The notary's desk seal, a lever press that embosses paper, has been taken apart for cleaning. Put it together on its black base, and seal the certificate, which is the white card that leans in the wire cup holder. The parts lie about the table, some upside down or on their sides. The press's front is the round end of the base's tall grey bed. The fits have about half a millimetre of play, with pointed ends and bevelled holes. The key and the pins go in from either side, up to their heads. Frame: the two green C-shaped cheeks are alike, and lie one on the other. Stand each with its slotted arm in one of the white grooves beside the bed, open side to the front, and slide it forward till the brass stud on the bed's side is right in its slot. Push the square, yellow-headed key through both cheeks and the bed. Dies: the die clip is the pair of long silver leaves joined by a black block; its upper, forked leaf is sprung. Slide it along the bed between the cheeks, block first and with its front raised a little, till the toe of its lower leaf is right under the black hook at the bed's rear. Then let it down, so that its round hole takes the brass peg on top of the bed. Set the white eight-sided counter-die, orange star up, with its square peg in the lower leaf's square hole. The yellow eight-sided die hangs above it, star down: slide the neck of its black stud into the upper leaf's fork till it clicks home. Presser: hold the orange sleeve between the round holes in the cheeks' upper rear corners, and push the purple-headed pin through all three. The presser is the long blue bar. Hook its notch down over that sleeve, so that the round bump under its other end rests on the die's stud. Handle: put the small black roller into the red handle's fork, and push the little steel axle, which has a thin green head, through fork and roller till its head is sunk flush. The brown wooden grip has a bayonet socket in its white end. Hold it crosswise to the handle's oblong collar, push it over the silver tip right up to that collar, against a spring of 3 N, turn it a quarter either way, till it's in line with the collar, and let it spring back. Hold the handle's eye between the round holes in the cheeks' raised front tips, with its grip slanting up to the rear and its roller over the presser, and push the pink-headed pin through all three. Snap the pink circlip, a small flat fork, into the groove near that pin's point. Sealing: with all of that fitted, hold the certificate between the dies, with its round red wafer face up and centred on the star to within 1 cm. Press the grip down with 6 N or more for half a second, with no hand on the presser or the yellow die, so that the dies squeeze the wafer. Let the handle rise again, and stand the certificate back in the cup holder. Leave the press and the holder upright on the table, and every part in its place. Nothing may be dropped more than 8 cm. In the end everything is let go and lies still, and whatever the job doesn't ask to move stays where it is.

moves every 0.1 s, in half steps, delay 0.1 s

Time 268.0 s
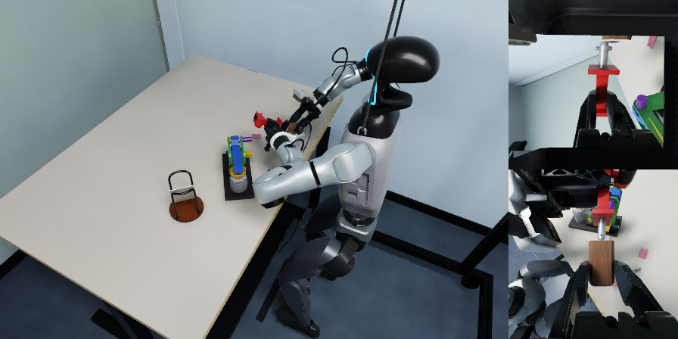C546 R533678468429560462460511591034e604632487 L509668463467501594467594488014e509657384

R497496501
hold
hold
R504496502502504501490
R510494502504508502490
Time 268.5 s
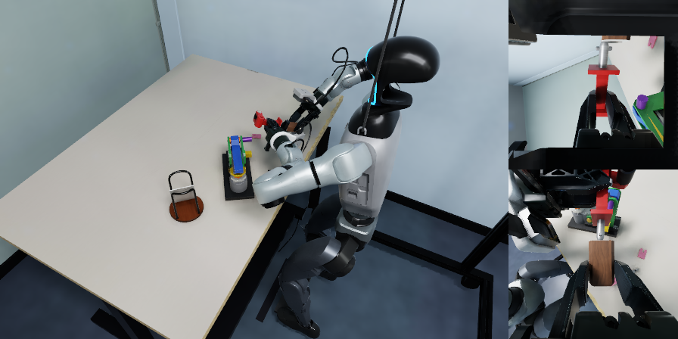C546 R533678468428559463461510592034e605632487 L509668463467501594467594488014e509657384

R510496498502506501490
R512498494500506500490 L498504499
R515498492498506499490 L496504498
R515500492 L496502498
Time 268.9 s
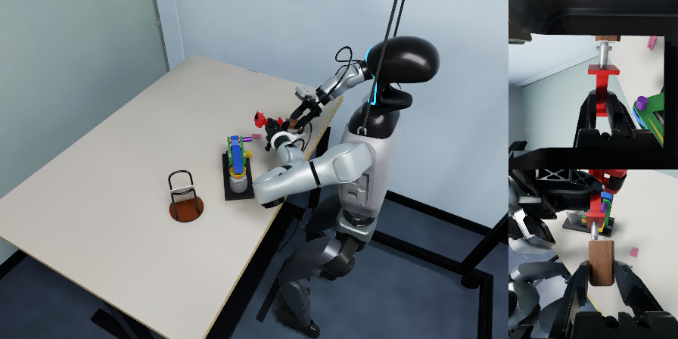C546 R534677470425559470466505594034e606630486 L510668463468501595467594488014e509657384

R511502490 L495502497
R507506490495500496490 L495500497
R502504487495500496490 L496498498
R497504488494498495490 L496498498
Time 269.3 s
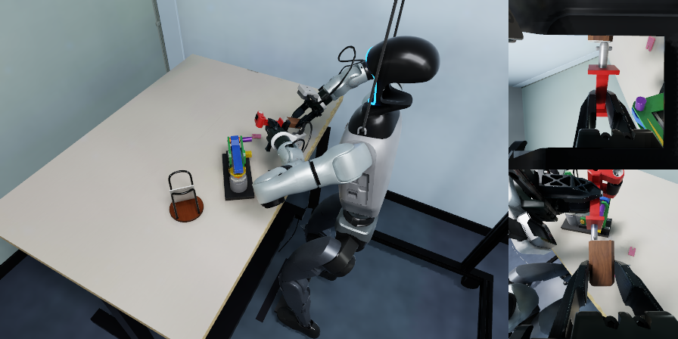C546 R535676470424558472468504595034e607629485 L510668463468502595468594488014e509657384

R495502487495498496490
R493500486495498496490
R492500485495498496490
R490498484495496497490 L504498502
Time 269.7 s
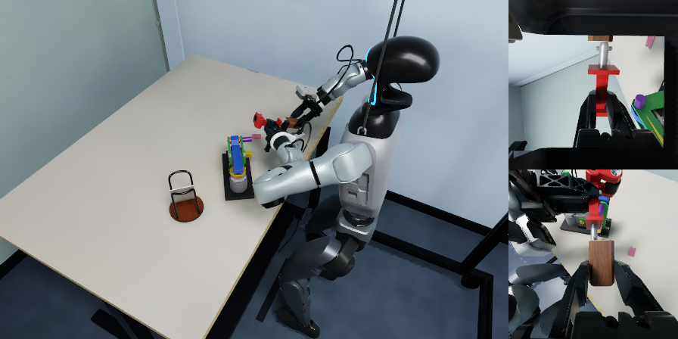C546 R533676470424559473469504595034e607630485 L508668462466502594468594487014e509657384

R487496485495496497490 L505498503
R488494483496496500490 L507498503
R486492482496496500490 L511500505
R486490482495496502490 L514500507
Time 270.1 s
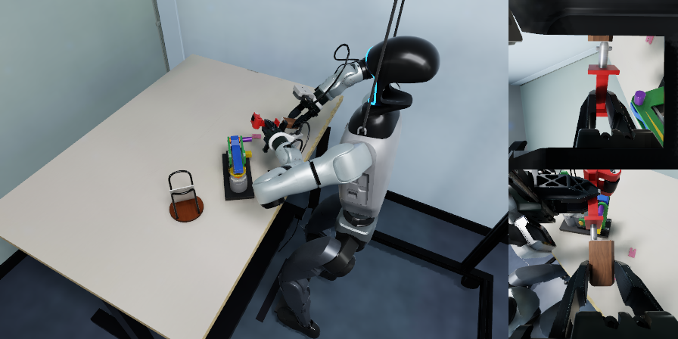C546 R532676469425561473469504595034e605631487 L507668462464502593467593486014e509657384

R483488479495496502490 L517500506500506500490
R482486478495496502490 L519500507501508498490
R480486477494494504490 L521498508501508498490
R480484477494494504490 L526500510501510498490
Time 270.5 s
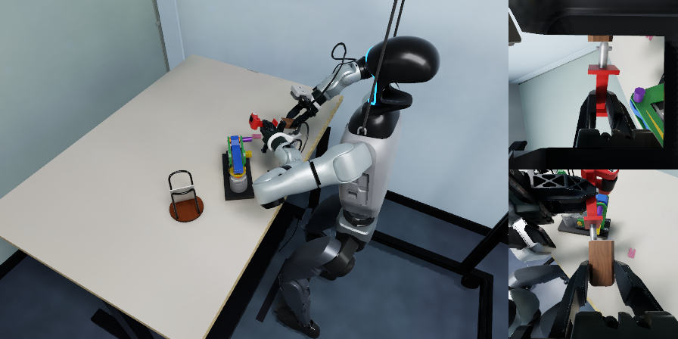C546 R530676469426562475471504596034e603632488 L505668461462502592467593485014e509657383

R478482476493494506490 L528500511501512498490
R482482478495494506490 L532498513501514498490
R486482478493492506490 L535498515501516498490
R488482479494492508490 L537498515501516498490
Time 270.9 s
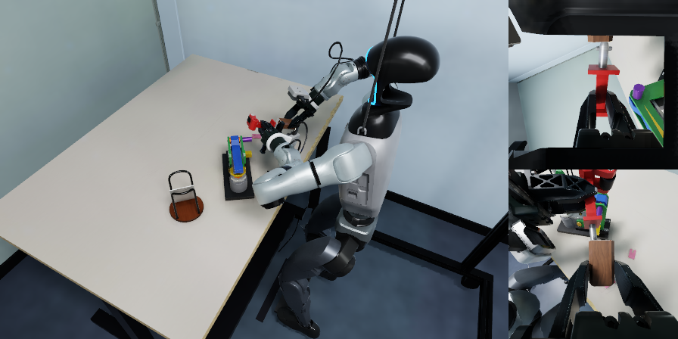C546 R529676469427563475471504596034e601633489 L504668460460502592468593484014e509657383

R488482479494492508490 L537498515501516498490
R489482477494492508490 L537498515501516498490
R488482479494492508490 L537498515501516498490
R488482479494492508490 L537498515501516498490
R488482479494492508490 L537498515501516498490
R494488480492488507490 L537498515501516498490
R499496484492486507490 L537498515501516498490
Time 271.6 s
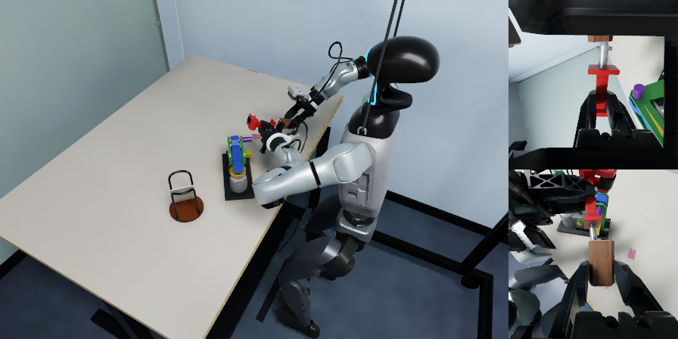C546 R529676469427563475471505596034e601633489 L504668460460502592467593484014e509657383

R497494483492486507490 L537498515501516498490
R501496485492486507490 L535498515501516498490
R502500486493486506490 L533498514503514499490
R504502486493486506490 L532496513503514499490
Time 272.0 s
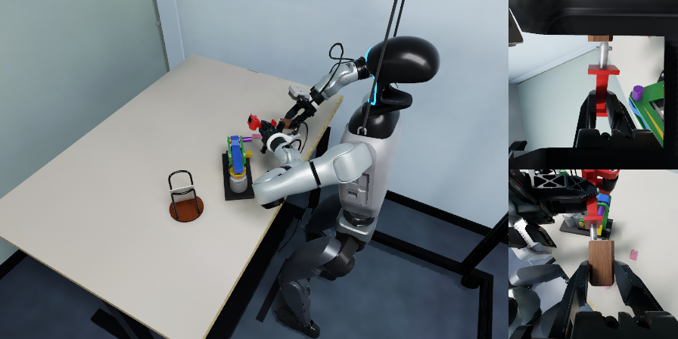C546 R529676469427562470467506594034e602633488 L505669461461502592467593484014e509657383

R504504486494486504490 L528494511503512499490
R508506488495486502490 L528494511503512499490
R509508491495488502490 L526494510503512499490
R507506490496490500490 L524492509504510500490
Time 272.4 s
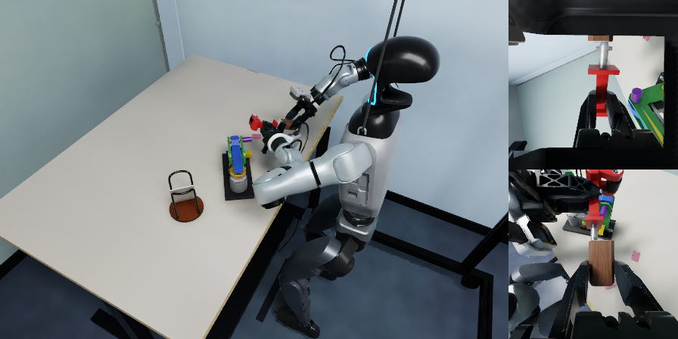C546 R530677469427559466462507592034e603633488 L506669461463503593468593484014e509657383

R505504489496494498490 L522490510504510500490
R503504488496496498490 L520490509504508500490
R503504488496496498490 L520490509504508500490
R503504488496494498490 L520490509504508500490
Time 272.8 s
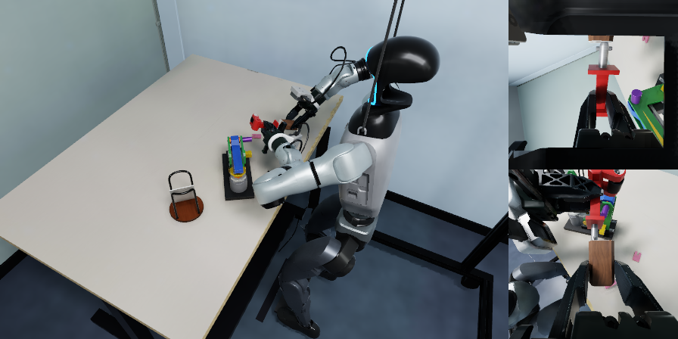C546 R531678470427559464461507592034e603633488 L506670461463504593468593484014e509657384

R502502487496494498490 L518490509504508500490
R503502488496496498490 L521490508504508500490
R502502487 L519490507504508500490
R502502487496496498490 L518490509504508500490
R507504486495498497490 L518490509504508500490
R511506485495498497490 L518490509504508500490
R514508485492500498490 L518490509504508500490
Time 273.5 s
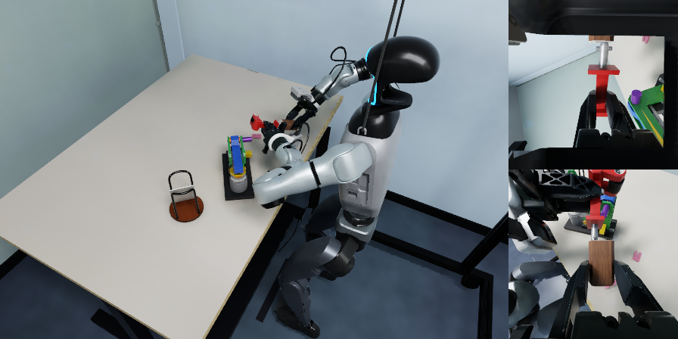C546 R531678470428559464461507592034e603633488 L507670462464504593468593484014e509657384

R514510485490502498490 L516490508504508500490
R511510485493500497490 L514490507504506500490
R509508486494498495490 L511490505504506500490
R501504483495496497490 L507490503
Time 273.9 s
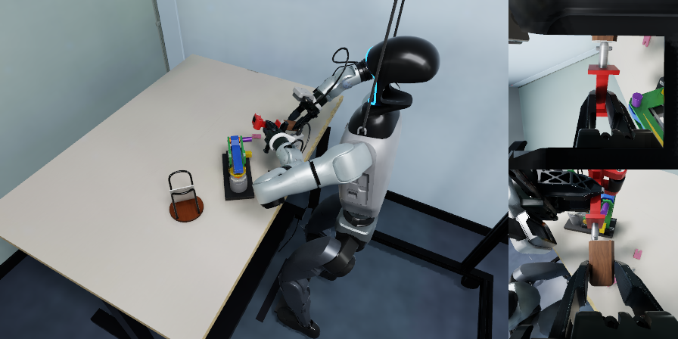C546 R532678469426558465463508592034e604632487 L508670462466503594468593485014e509657384

R495500482495496497490 L507492503
R493500481495496497490 L507494503
R492496480495496497490 L509492504
R489494481495498497490 L511494505
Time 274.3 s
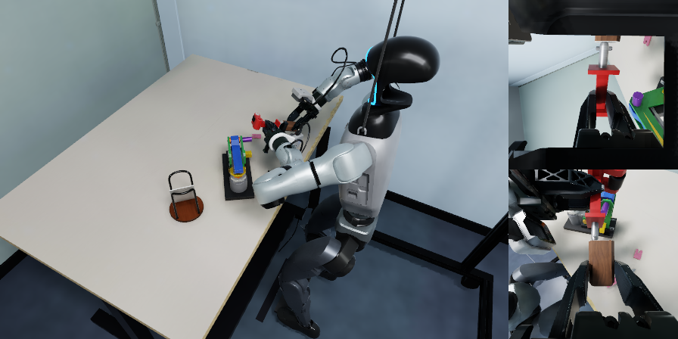C546 R531678469427559466463508593034e604633488 L507669462465503594468593485014e509657384

R487492481494496499490 L513494506
R485492480494496499490 L514494507502506501490
R486490478493494501490 L518494509502508501490
R484488477495496502490 L520494509502508501490
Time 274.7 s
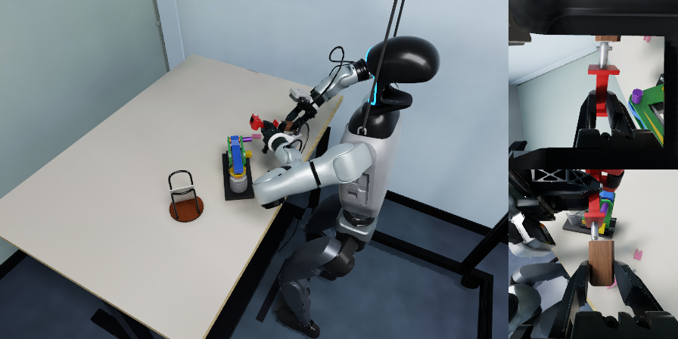C546 R530678469428560467464509593034e602634488 L506669461463503593468593484014e509657383

R483486476494494504490 L524494509503510499490
R481484475494494504490 L526494510503512499490
R479482474494494504490 L530494512503514499490
R479480474493494506490 L532494513503514499490
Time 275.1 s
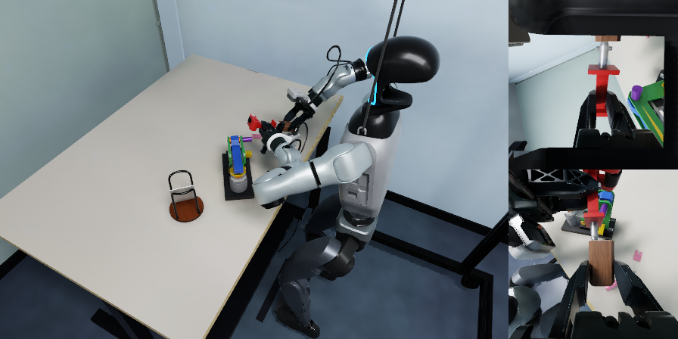C546 R528678468428562468465509593034e600635489 L504669461460503592468593483014e509657383

R477480474493494506490 L535494515503516499490
R476478471492492507490 L539494516503516499490
R480478473492492507490 L541496517503518499490
R483478474494492508490 L544494519504520500490
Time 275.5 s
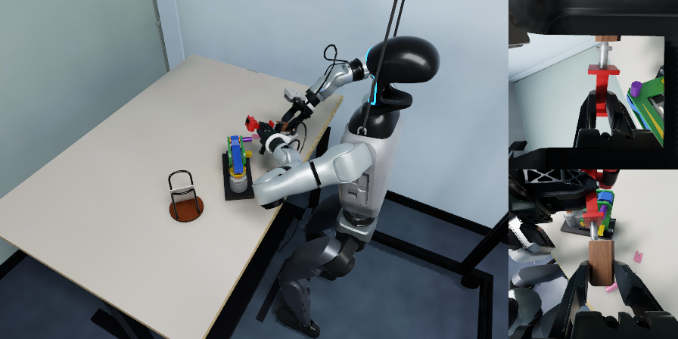C546 R527678468429563468466509594034e598636490 L502669460458503591468593482014e509657383

R485478475494492508490 L546494520504522500490
R486478473493492510490 L548494521503520499490
R488480474491492509490 L548496521503520499490
R488480474491492509490 L548496521503520499490
